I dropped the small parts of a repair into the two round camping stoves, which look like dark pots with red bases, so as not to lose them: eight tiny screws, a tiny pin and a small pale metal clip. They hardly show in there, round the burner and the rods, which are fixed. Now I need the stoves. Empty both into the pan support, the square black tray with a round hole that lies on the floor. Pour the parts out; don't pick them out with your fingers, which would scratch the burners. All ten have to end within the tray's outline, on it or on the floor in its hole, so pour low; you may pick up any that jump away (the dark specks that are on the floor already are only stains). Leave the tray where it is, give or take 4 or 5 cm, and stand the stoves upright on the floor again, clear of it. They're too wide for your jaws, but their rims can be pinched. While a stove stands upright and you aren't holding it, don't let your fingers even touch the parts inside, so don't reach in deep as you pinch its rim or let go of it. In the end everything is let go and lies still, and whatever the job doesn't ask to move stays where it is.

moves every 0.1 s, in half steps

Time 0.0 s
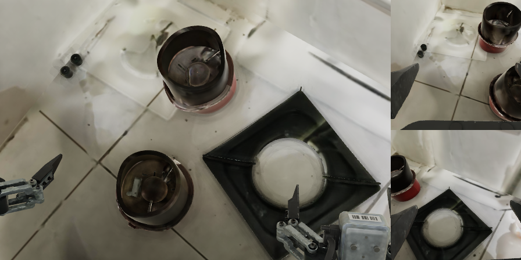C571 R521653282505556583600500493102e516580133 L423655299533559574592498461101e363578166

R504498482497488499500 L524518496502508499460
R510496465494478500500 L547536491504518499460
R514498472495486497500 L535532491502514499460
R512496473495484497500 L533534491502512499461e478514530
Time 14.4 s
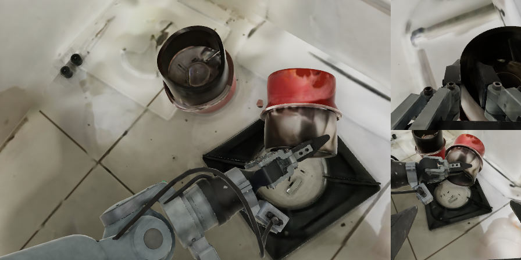C571 R526651263475565572594500533102e541559129 L521681302585517550471594516014e390615233

L513468502466488486490
L508464506466488486490
L499460509467488483490e479496492
L489464506467488483490e471496495
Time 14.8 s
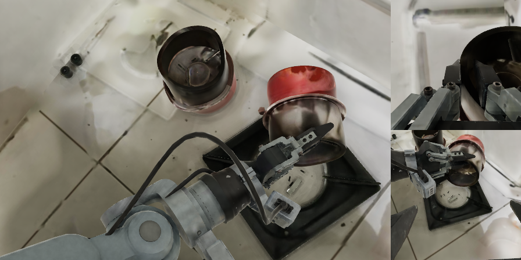C571 R526651263475565572594500533102e541559129 L521675304581522554481598489014e387615229

L474472492470490487490
L467470482470488485490
L450474476468486485490
L439474476467486483490
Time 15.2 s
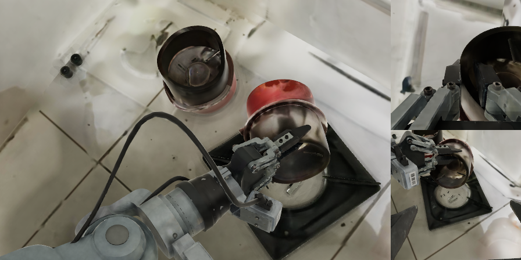C571 R526651263475565572594500533102e541559129 L513671301578527556493593465014e379613222

L436474477472488484490e438478466
L434478478474488485490e439476469
L452482482482492489490
L452484482482492489490
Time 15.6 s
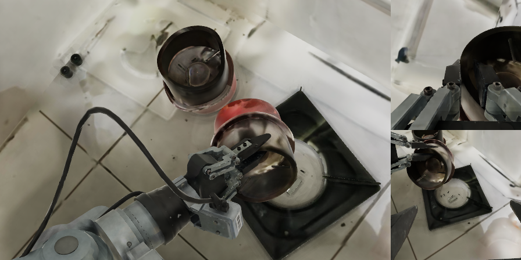C571 R526651263475565572594500533102e541559129 L501668298575531558503587450014e370609216

L441484486479490488490
L437490487480492490490
L440490490482492489490
L435488496481490487490
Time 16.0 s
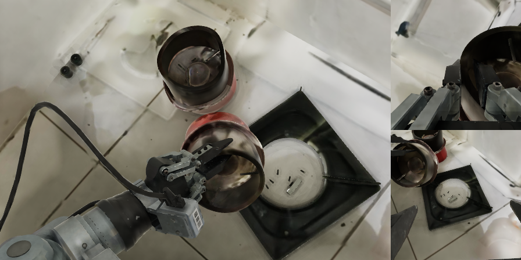C571 R526651263475565572594500533102e541559129 L487666297573534559515577437014e361603209

L434490497482490489490
L433494501482490489490
L434494505481488487490
L431496508482488489490
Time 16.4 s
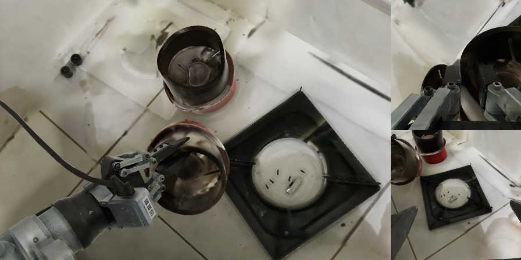C571 R526651263475565572594500533102e541559129 L473666298570537561527565429014e353597205

L432496512482490489490
L434496518482490489490
L435498519482488489490
L435500521484488489490
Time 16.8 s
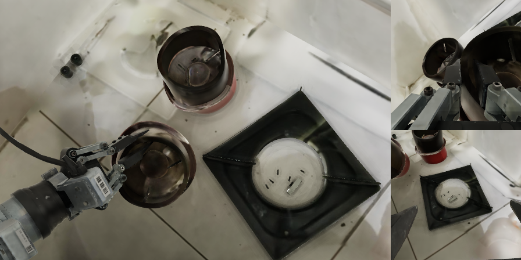C571 R526651263475565572594500533102e541559129 L459667302567541562539552424014e347592204

L436502523484488489490
L435502526482488489490
L436506530482486489490
L439506533484486489490
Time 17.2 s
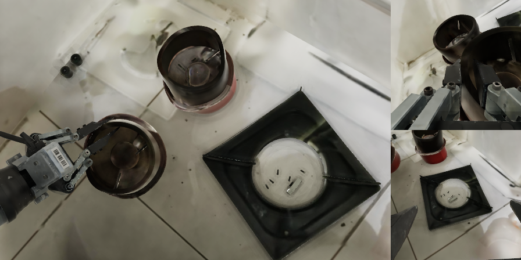C571 R526651263475565572594500533102e541559129 L447668307564544563549540422014e343589203

L446506528484488490490
L446518526482484489490
L444528529481482487490e509506495
L459526522486486490490
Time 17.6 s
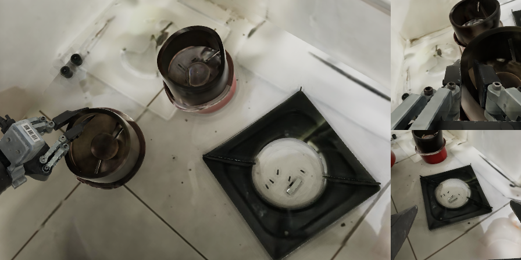C571 R526651263475565572594500533102e541559129 L435672313560549564562523425014e343589203

L466532518484484490490
L473538513481482487490
L478532511486488490490
L485528507491490492490
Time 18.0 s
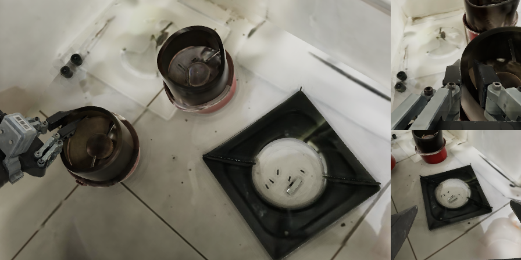C571 R526651263475565572594500533102e541559129 L430679316556552564571510430014e346591202

L489526506493492492490
L492526503493492492490
L491520505494494496490
L497508505
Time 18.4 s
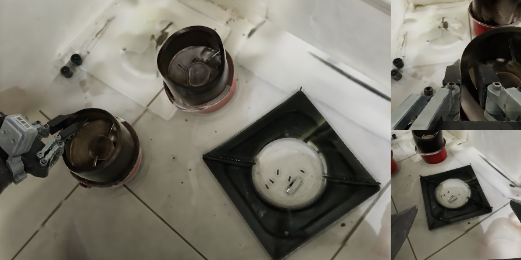C571 R526651263475565572594500533102e541559129 L428684316554553565575505434014e349593202

L501506504
L503508501
L502512499
L504512499
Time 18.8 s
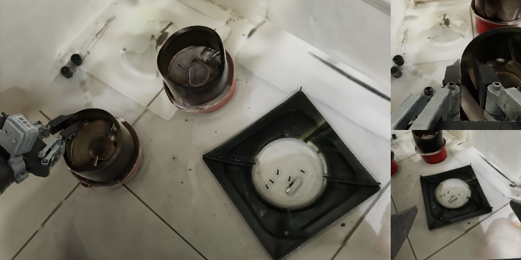C571 R526651263475565572594500533102e541559129 L427687317554554565575504434014e350594203

L504512499499500498490
L506506498
L505502496
L503502495
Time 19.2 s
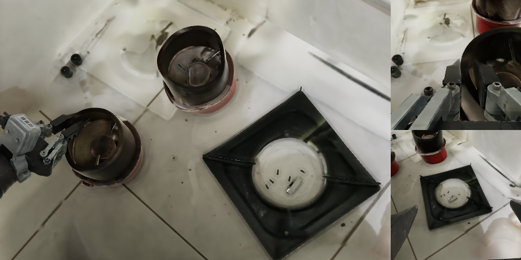C571 R526651263475565572594500533102e541559129 L427687318554553565575504434014e351595203

L503502495
L503502495
L501502496
L501502497
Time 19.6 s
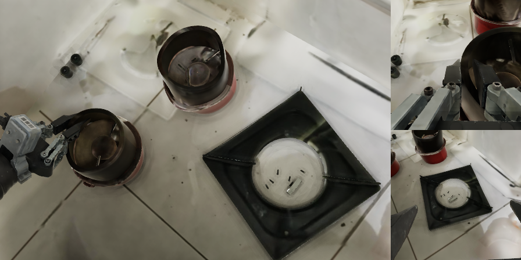C571 R526651263475565572594500533102e541559129 L428687317554553565575504434014e351595203

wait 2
L499502498500500500520
L499502498500500500520
L498502501500500500517
L499498503500500500506
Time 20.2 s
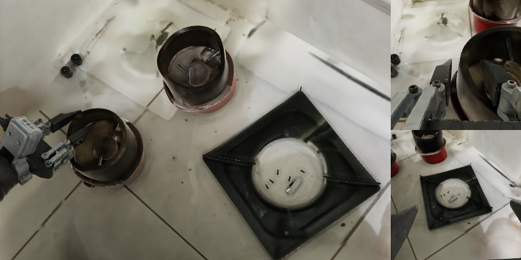C571 R526651263475565572594500533102e541559129 L428688317555553565575503434032e351595203

hold
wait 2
L499472503
L499446503
L510420511
